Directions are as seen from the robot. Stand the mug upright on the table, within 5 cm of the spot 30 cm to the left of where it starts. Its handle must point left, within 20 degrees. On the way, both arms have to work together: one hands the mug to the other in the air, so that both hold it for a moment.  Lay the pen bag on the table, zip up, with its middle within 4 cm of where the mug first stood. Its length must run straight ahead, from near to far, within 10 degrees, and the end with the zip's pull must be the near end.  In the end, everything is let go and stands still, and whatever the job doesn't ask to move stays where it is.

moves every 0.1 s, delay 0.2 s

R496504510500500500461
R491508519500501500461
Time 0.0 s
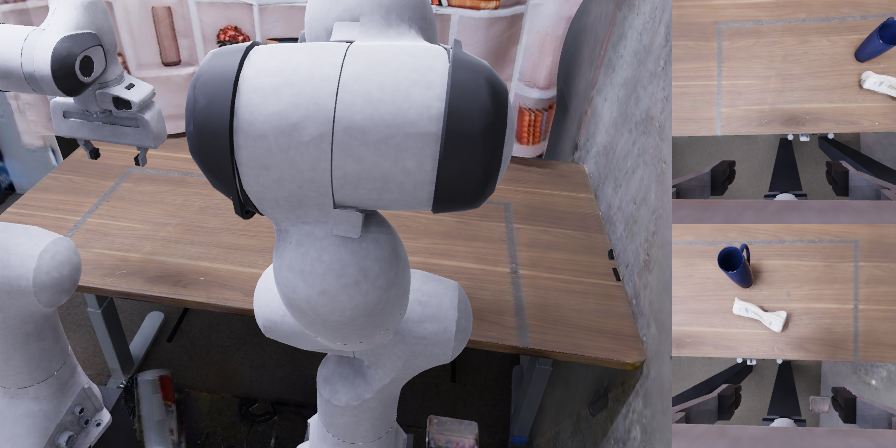C537 R524631450500600500599500483078e503543339 L402629472498600502598502479079e379544358

R484515535500502500479
R480518543500502500500
R478521549500503500508
R478521549500504500500
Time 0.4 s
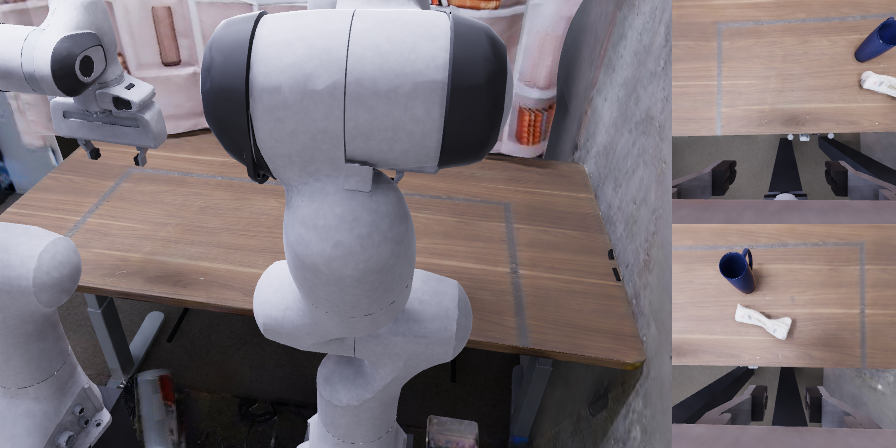C537 R519635460500600500598500481036e505540349 L402629472498600502598502479078e379544358

R478520550500503500500
R477520550500503500500
R477520550499504500500
R478521550499504500500
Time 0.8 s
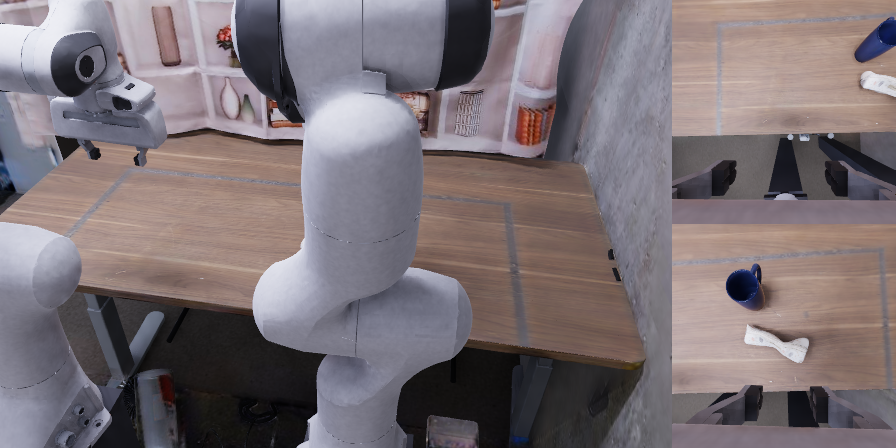C537 R511643477500600501597500477041e507537371 L402629472498600502598502479078e379544358

R479520551500503500500
R478521551500503499500
R478521550500503499500
R477521550500503500500
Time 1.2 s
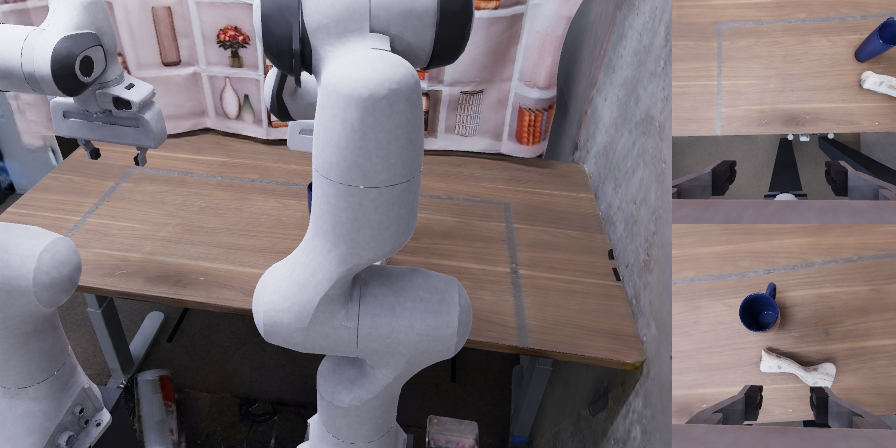C537 R500653501499600500596501471041e508543398 L402629472498600502598502479078e379544358

R479521548500504500500
R480523547499504499500
R485524535499503499500
R491523524
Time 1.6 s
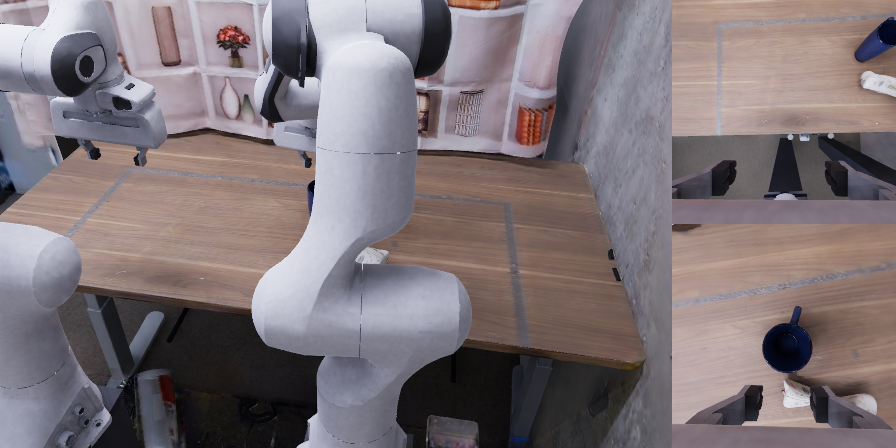C537 R490662521499600500594501466041e507553417 L402629472498600502598502479078e379544358

R498519510500502499500
R500515504
R500508500
R500502501
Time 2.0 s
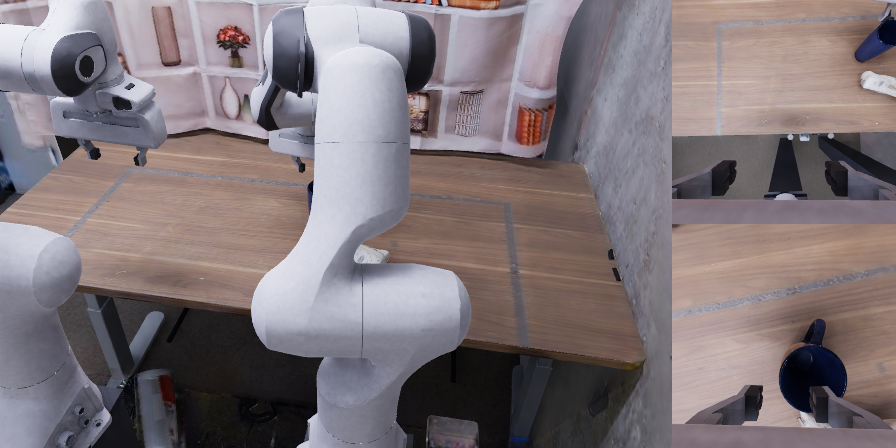C537 R487672529500600499593500463041e506562427 L402629472498600502598502479078e379544358

hold
hold
hold
hold
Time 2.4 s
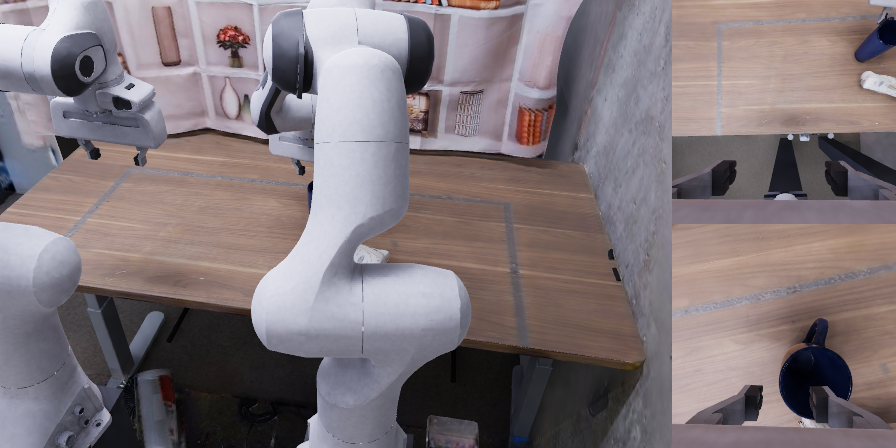C537 R486673529500600500593500463041e505563428 L402629472498600502598502479078e379544358

R498512500
R497523500500499500500
R496527501
R498521502
R499511502
R498509501
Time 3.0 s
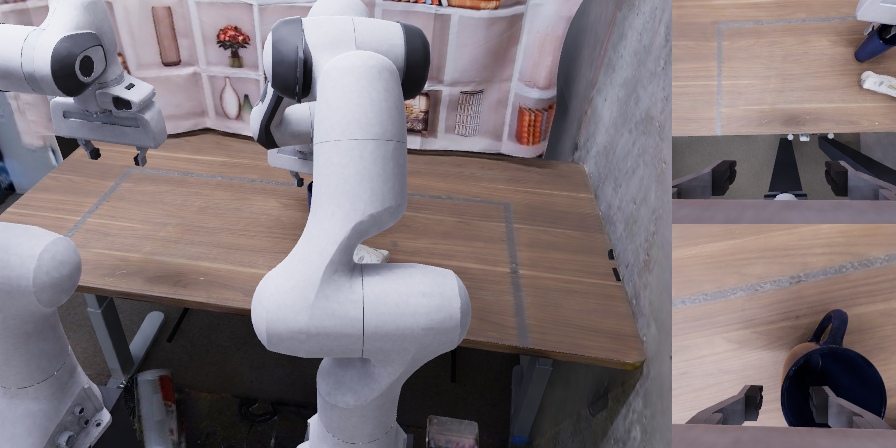C537 R485681529500600499593500464041e505566431 L402629472498600502598502479078e379544358

R499505501501500500460
R500502501501500500460
R501499501500500500477
R500499500500500500495
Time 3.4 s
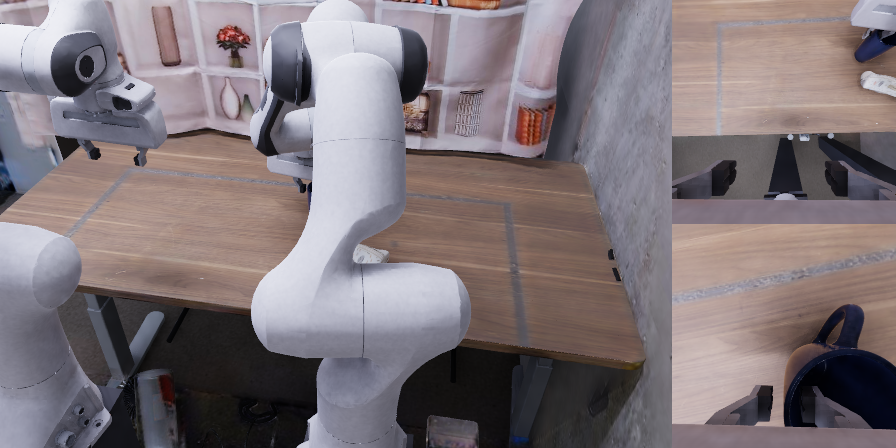C537 R485684529500600500593500464014e504568432 L402629472498600502598502479078e380544358

R500499500500500500495
R500499500500500500494
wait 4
R500493500500499500494 L504503510499498499462
R500486500500498500494 L509505519497496499462
R499481500500492500494 L516510535493492498476
R499481499500486501494 L521511544490488497500
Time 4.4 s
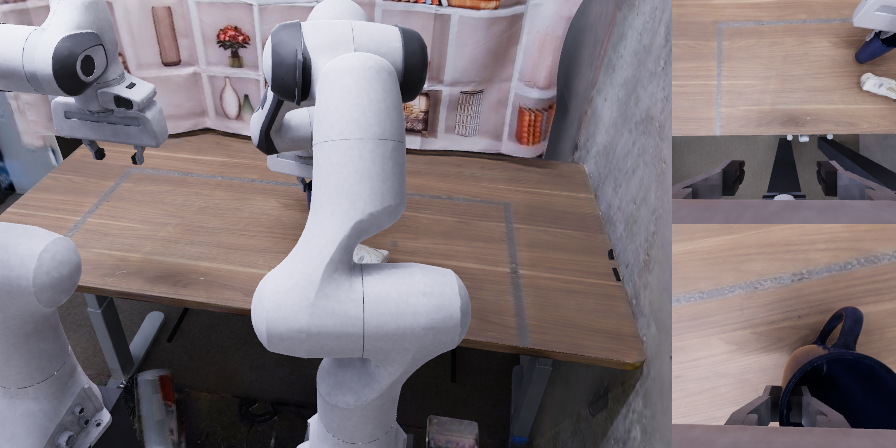C537 R485683529500600500594500465005e505567432 L402629474499600501598501481052e380543362

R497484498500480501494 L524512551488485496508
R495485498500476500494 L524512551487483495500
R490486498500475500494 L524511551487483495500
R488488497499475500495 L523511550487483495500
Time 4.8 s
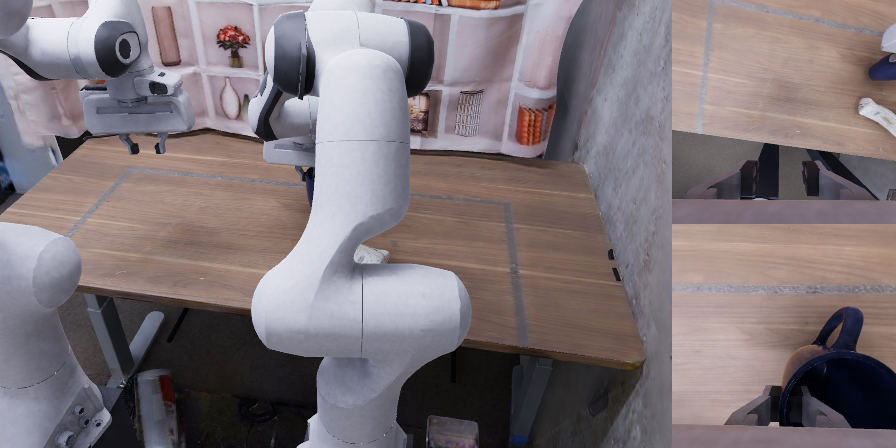C537 R484675529500600500599500489005e506564429 L411635492506599487600495501038e386538390

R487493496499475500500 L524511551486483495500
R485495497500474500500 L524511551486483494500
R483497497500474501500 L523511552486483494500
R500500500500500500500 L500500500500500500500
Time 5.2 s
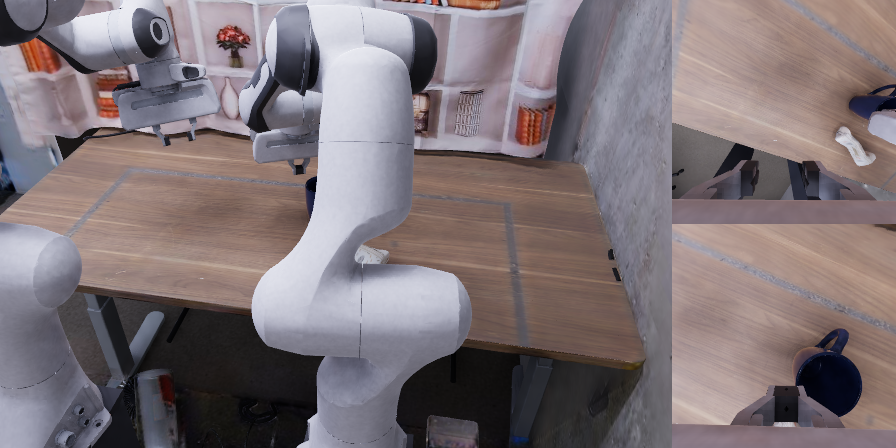C537 R479670528501600500596499528000e506562427 L420641513519594471595490529038e391542418

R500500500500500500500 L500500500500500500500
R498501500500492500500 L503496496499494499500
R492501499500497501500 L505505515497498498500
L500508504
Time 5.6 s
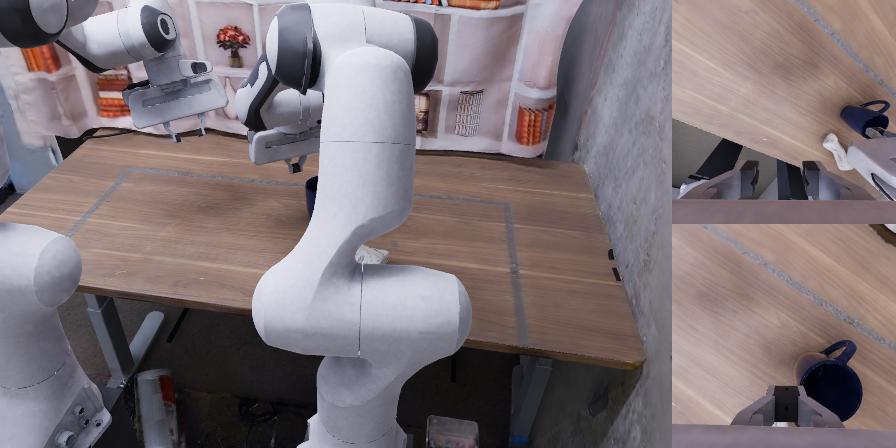C537 R476669528501600500591499541000e507562427 L423641519524591468592489539038e392546426

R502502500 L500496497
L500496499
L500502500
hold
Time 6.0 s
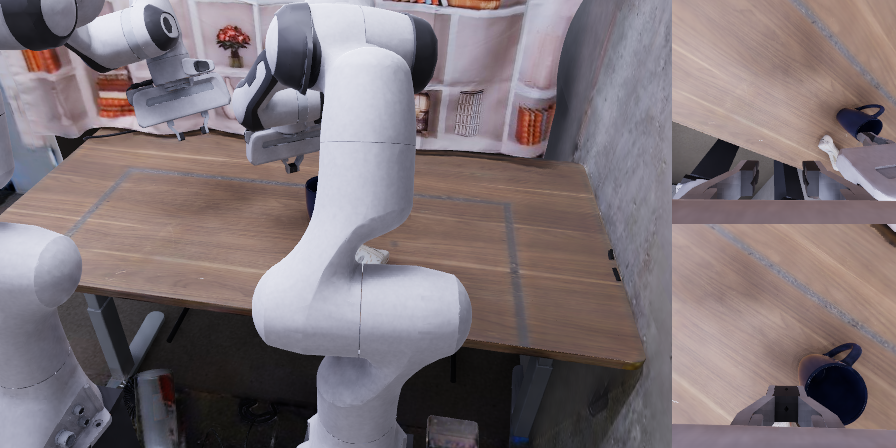C537 R476669527501600500591499542000e506562427 L424642521525591466591489539038e392548430

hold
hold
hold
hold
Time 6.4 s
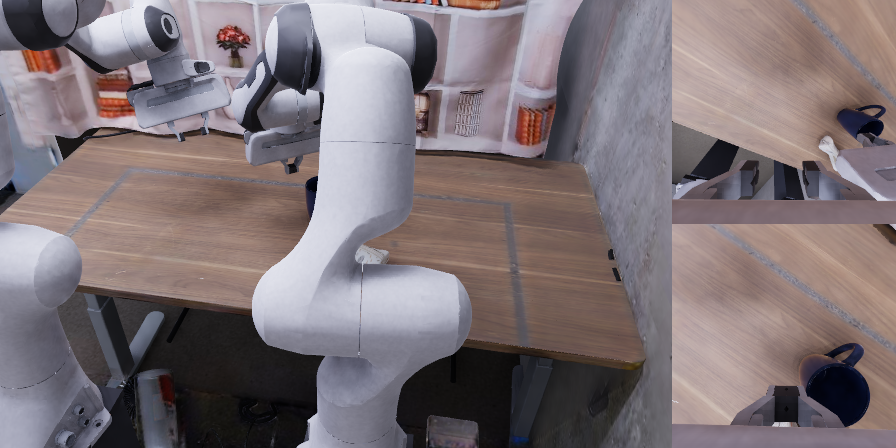C537 R475669527500600500591500542000e506562427 L424643522525591466591489539038e393548430

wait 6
R506501501500507500540
R511502502500514500540
R515502502500518500530
R512502501500521500509
R511502501500519499500
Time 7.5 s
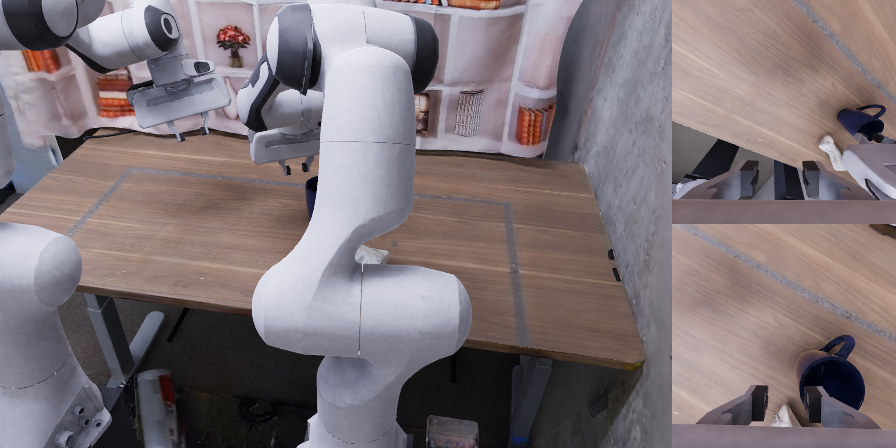C537 R479670528500600500596500529036e507562427 L424643521525591466591489539038e393548430

R511501501500516499500
R506500501500509500500
hold
R498499499
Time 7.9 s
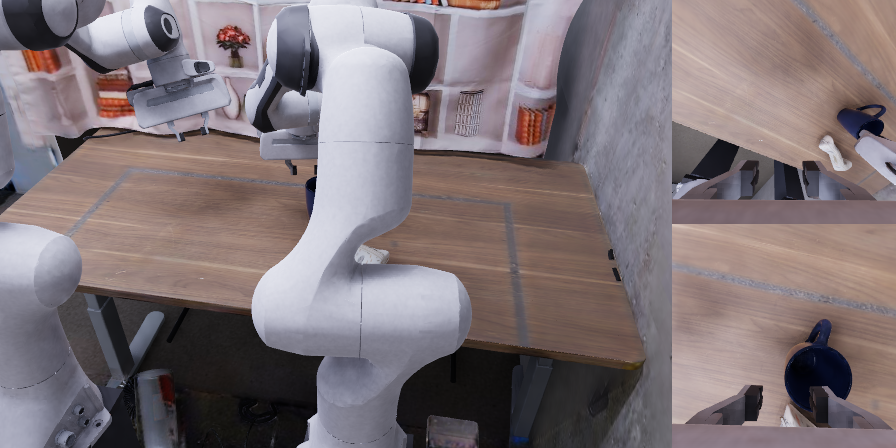C537 R484671529500600500600500503040e507562427 L424643521525591466591489539038e393548430

hold
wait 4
R500513500
R500526500
R499532502
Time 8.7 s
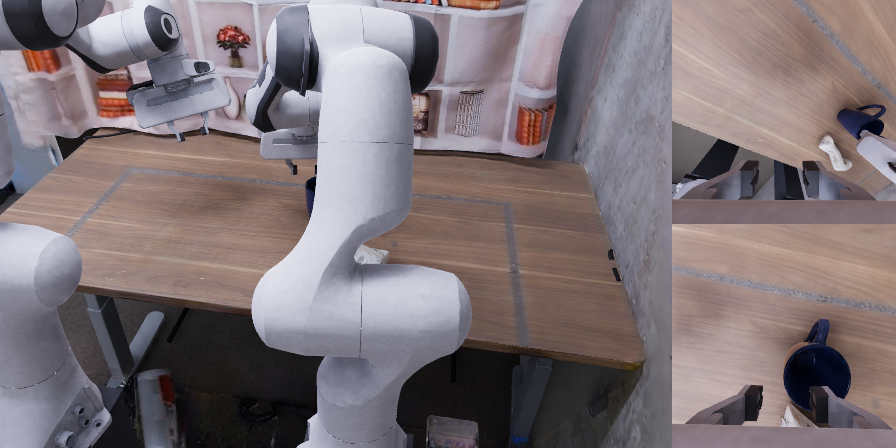C537 R483671528500600500600500502040e507562427 L424643521525591466591489539038e393548430

R500526503
R500514503
R500511502
R500506501500500499460
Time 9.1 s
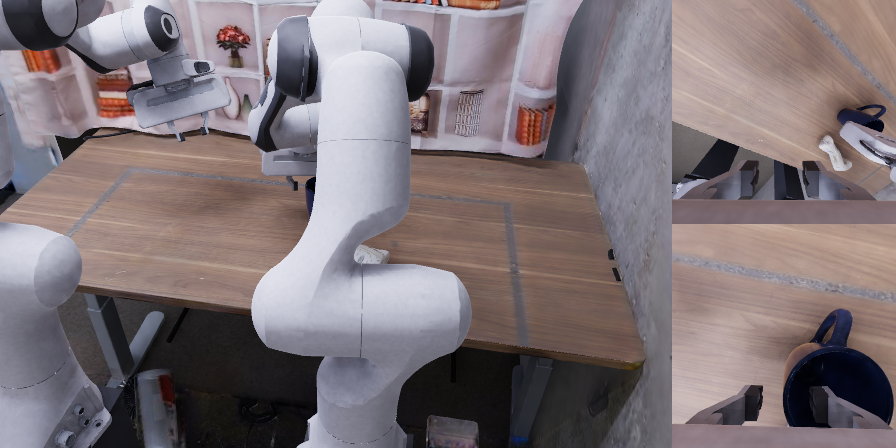C537 R483682528500600500600500502040e506567431 L424643521525591466591489539038e393548430

R500503502500500499460
R500499502500500499477
R500500501500500500495
R501500501500500500494
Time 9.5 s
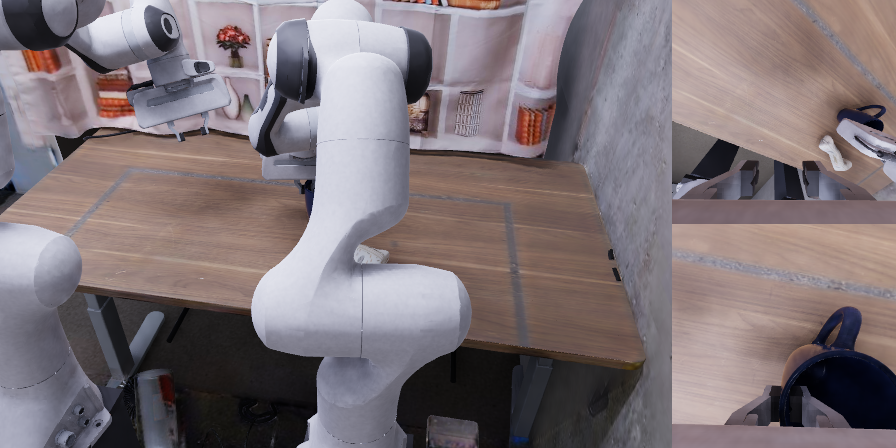C537 R483684528500600500600500502005e506568432 L424643521525591466591489539038e393548430

R501500501500500500494
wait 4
R500492500500498500494 L502502505499498500500
R500484500 L504503511498497499500
R499477500500490500494 L508505519496494498500
R497476499500482500494 L509505523493491497500
R493479498500478500495 L511506529492489496500
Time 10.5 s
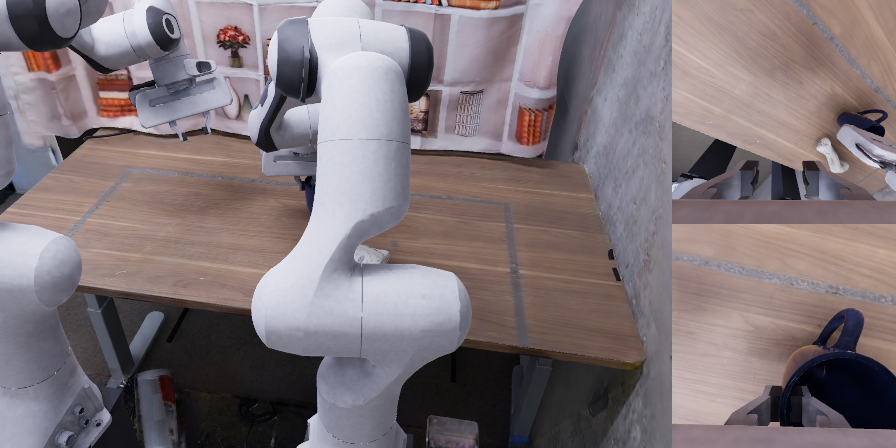C537 R483680529500600500600500507005e506567431 L425644524527590466590490543038e393550433

R490481497500475500495 L512507533492489496500
R485484496499475500495 L515509534493489496500
R482488496499475500495 L516509533492489496500
R480492497500474500495 L517511530492489496500
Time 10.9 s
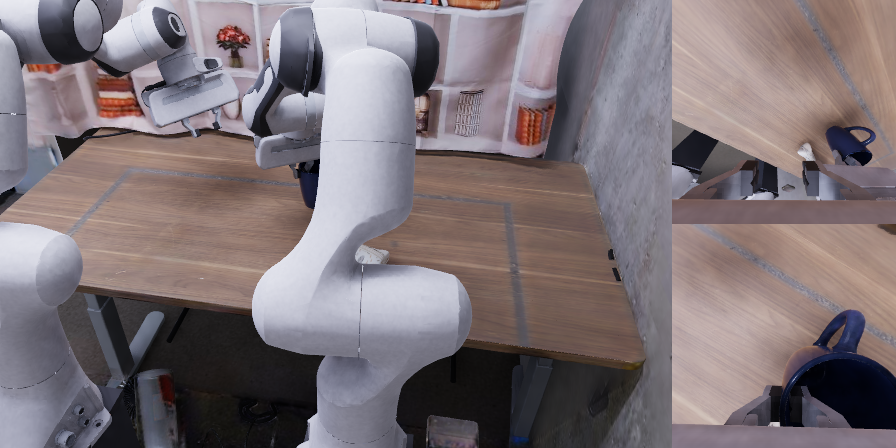C537 R480672528501600500591499541005e507563428 L430647536537585462581491558038e394559445

R480494497500474501495 L517513528492489497500
R480497496500474501495 L518514518493489497500
R480498497500474500495 L517513509493489496500
R479498497500476500495 L512510501493489496500
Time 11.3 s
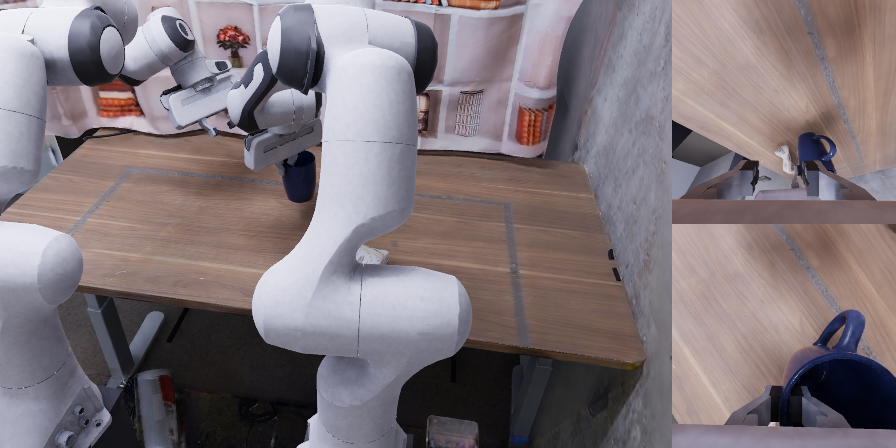C537 R471669527500600500568500573005e507562428 L437653547548578460569495572038e395571456

R478497497500477500495 L508510498493490496500
R483497498500483500495 L507507496495493497500
R486498498500490500495 L506506497498495498500
R493500500500495500495 L504503499
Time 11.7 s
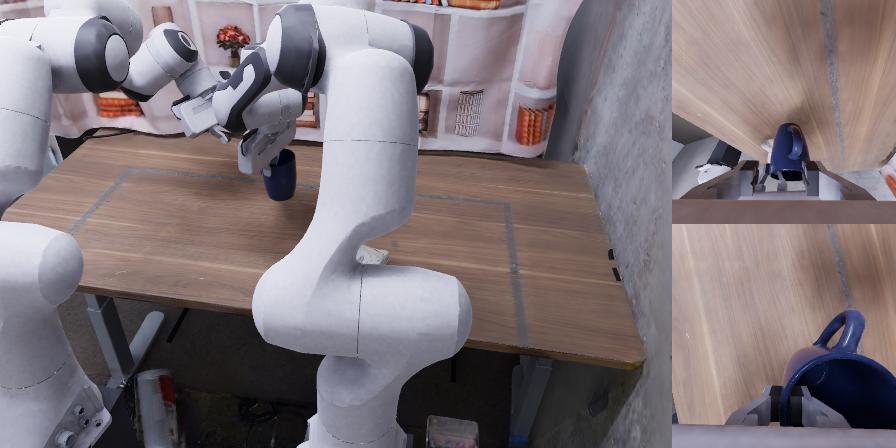C537 R463668526501600500538500593005e506563428 L441657548557572460557500582038e395575458

R497499500
hold
hold
hold
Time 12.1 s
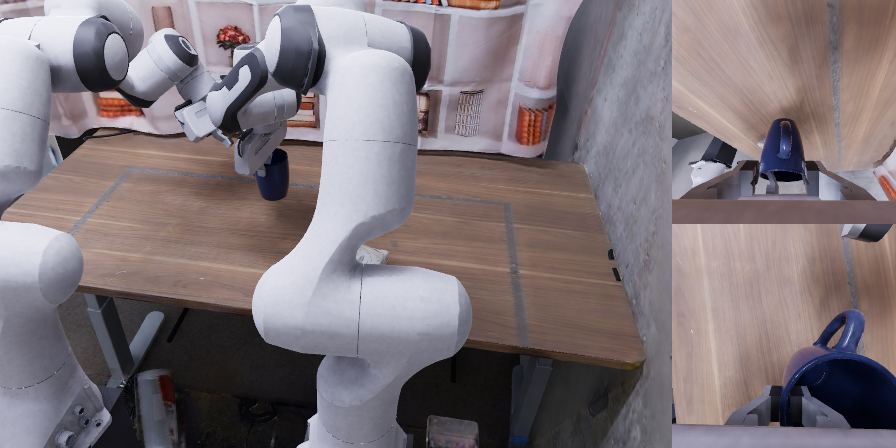C537 R460668525501600500532500595005e505564429 L443658547559571462554500584038e395575458

hold
L509510497500503500500
L518520494500505500500
L521525492499504501500
L517520493
L508511494
L506508495
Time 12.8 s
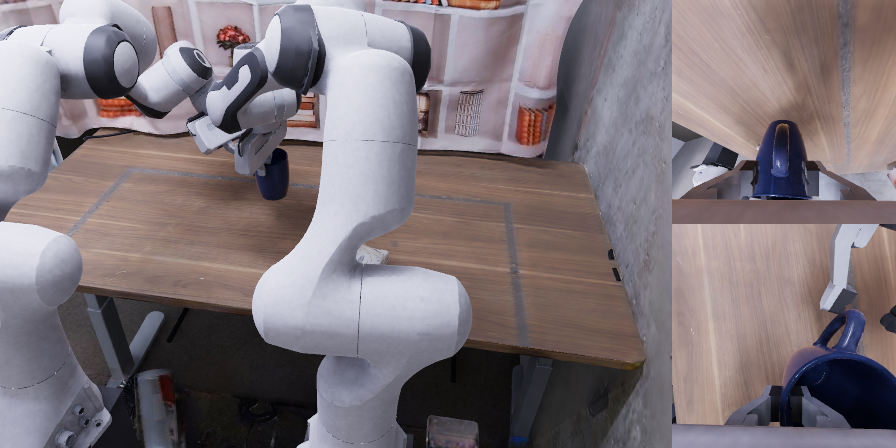C537 R460668525501600500531500595005e505564428 L450666544557570458558501581038e398578460

L503504497501500500461
L501501500501500500461
L499499500500500500478
L500499500500500500486
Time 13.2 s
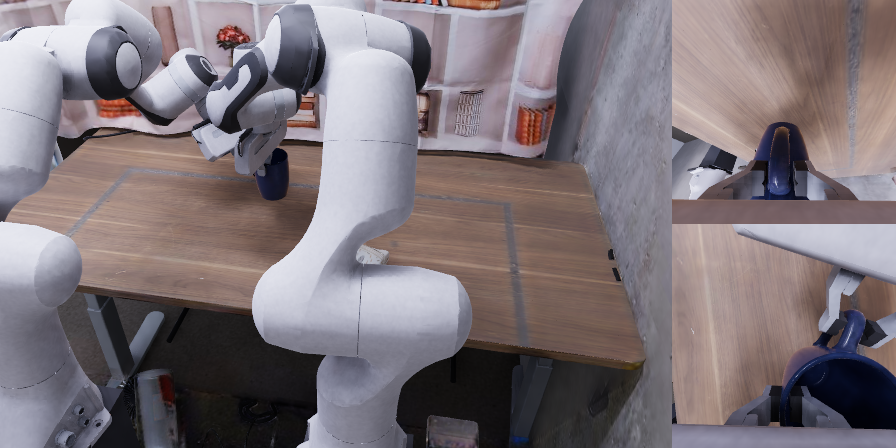C537 R460668525501600500531500595005e505563428 L452669543557571458559501581018e399578460

L500499500500500500486
L500499500500500500486
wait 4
R500501500499500500531
R500501500499500500531
R500501501500500500525
R500500502
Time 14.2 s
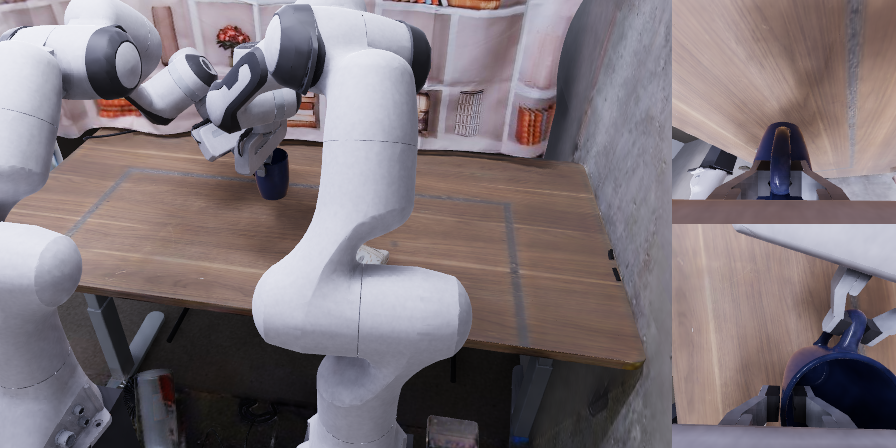C537 R460668525501600500532500595021e505563428 L452669543557571458559501581014e399578459

hold
hold
hold
hold
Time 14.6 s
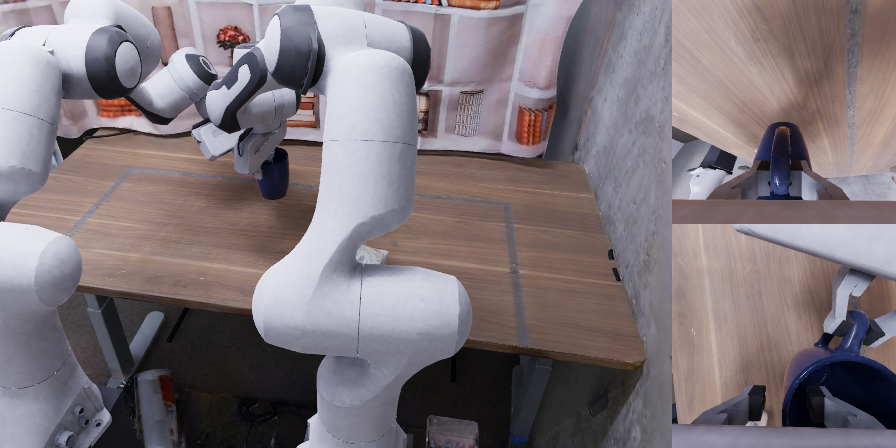C537 R460668525500600500532500595035e505563428 L452668543557571458559500581014e399578459

hold
R500486500
R500472500
R512470488499501500532
R524480477499502501532
R536503469500504501519 L489501501500497500490
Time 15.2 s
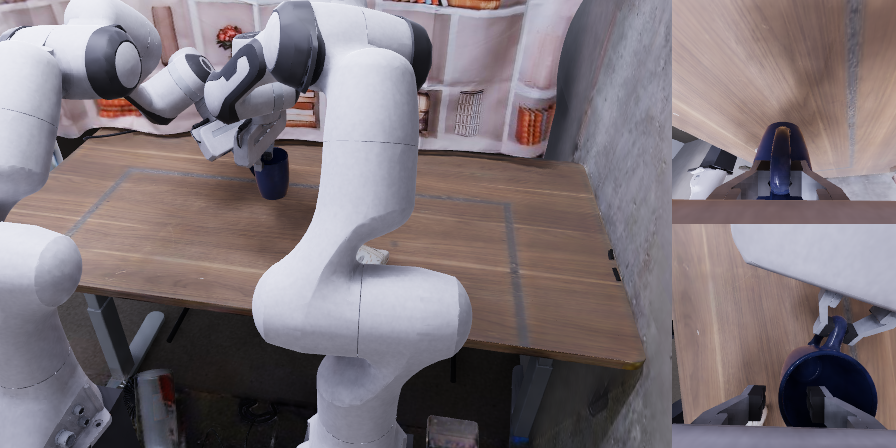C537 R461661525501600500532499595042e506561426 L452669543557571458559500581014e398577459

R538514466500505501500 L478502501500494500490
R536520464500505500500 L459503501500490500490
R537517466501506501500 L450503499500488500490
R538516466501506501500 L445504499501486500490
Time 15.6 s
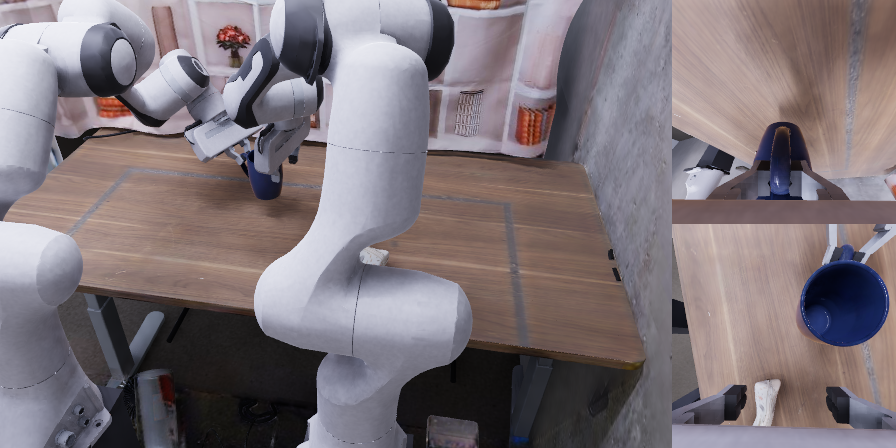C537 R473661515501600499537500593069e509553417 L447669543559571461555501583014e397577459

R538517465500506500500 L445505499501486499490
R537517466500506500500 L447510500501486500490
R536516467501506501500 L449516501500487500490
R531513472501506501500 L467523501500488500490
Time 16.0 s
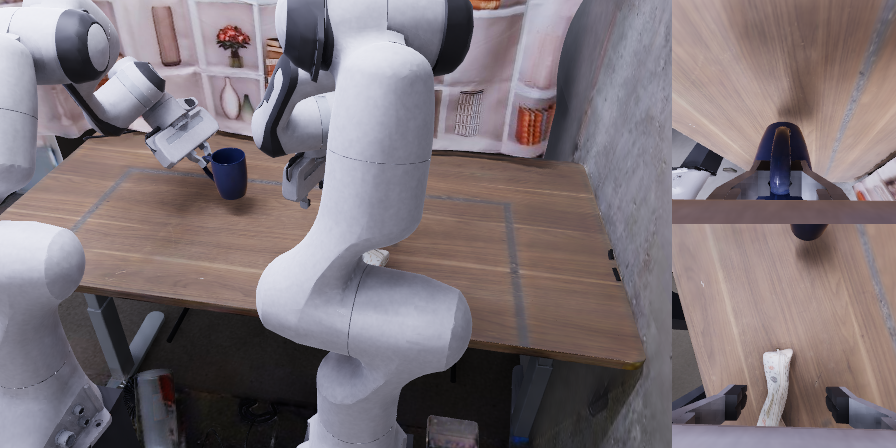C537 R492669499501600499546500589068e512548408 L421672543566571475535501594014e388570456

R525511477500506500500 L485526500500488499490
R515507485500504500500 L499523501501493500490
R511504489500503500500 L501516500501497501490
R505502494 L500507502
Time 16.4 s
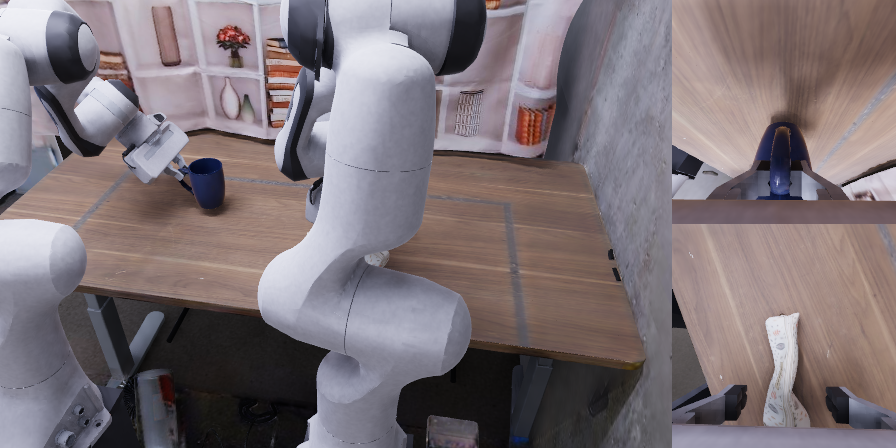C537 R504675489500600499554500584068e514545404 L409681543570570486519501598014e383571456

R501500497 L500505502
L500504501
hold
hold
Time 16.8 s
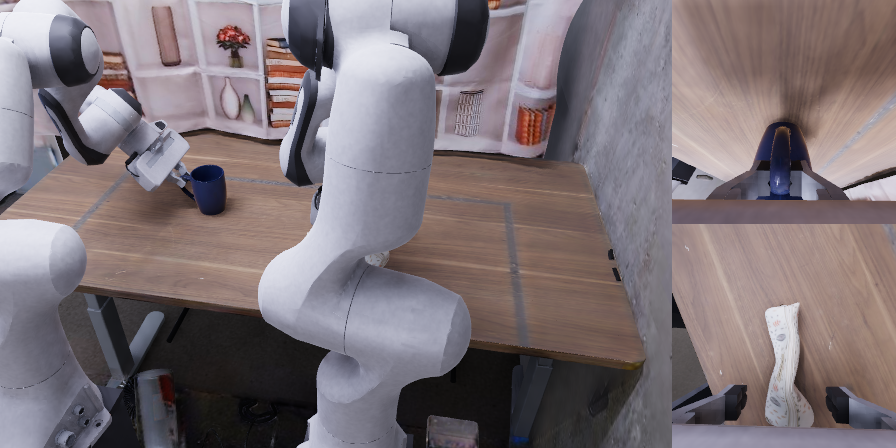C537 R506676487500600499555500583068e514545403 L409685543570571487517501599014e383572457

hold
hold
hold
hold
hold
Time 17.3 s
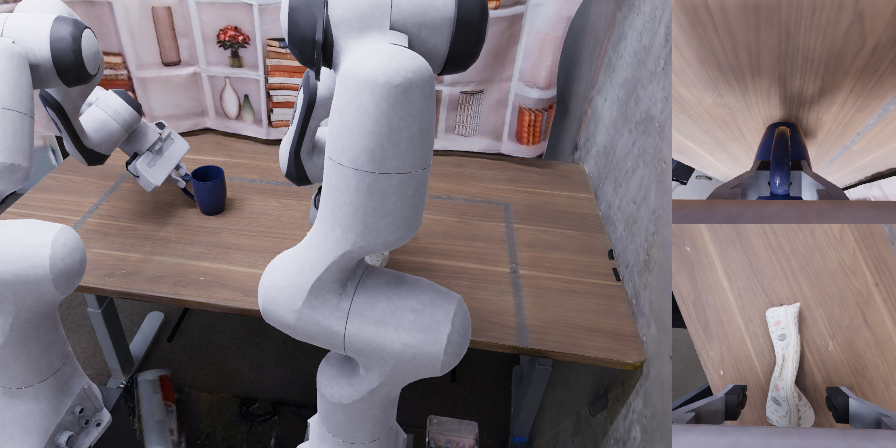C537 R506676487500600499555500583068e514545404 L409685544570571488517501599014e383573457

R500513501 L500500500500500500536
R499525501 L500500500500500500536
R499537502 L500500499500500500531
R500537504 L500501499500500500509
R500528504 L490491501
R499522503 L481481503
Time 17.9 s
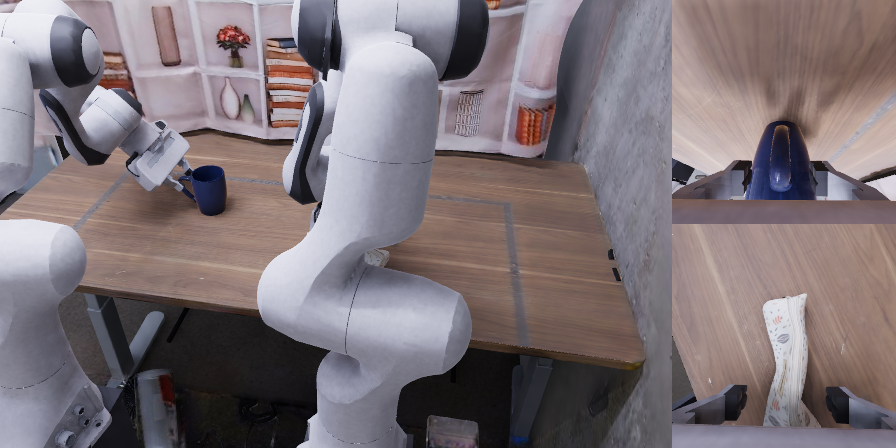C537 R505687487500600499555501583068e516549411 L409685544570571488517500599050e383572457

R500514502 L470469504
R500511502 L466466505
R501506502501500500460 L473474504
R500503502500500500460 L481481503
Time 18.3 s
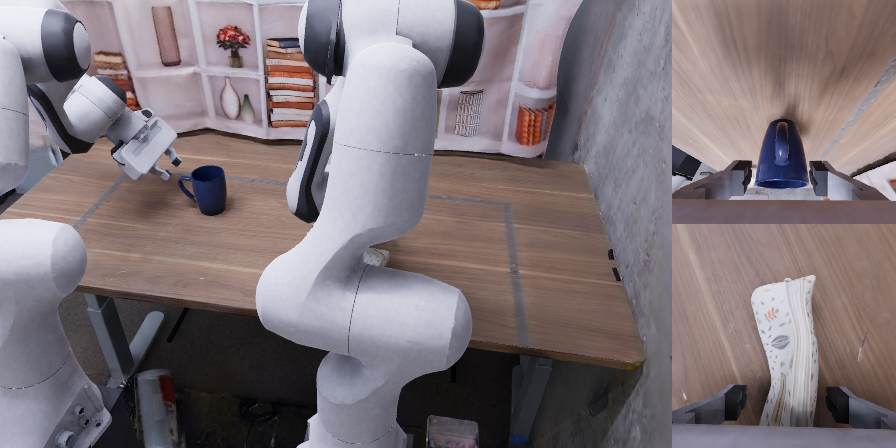C537 R505695487500600499555501583068e517554418 L400676545570571489516500599050e381570455

R501501501500500499460 L493494501
R501501501500500499470 L499499501
R500501500500500500477 L501501500
R500501500500500500477
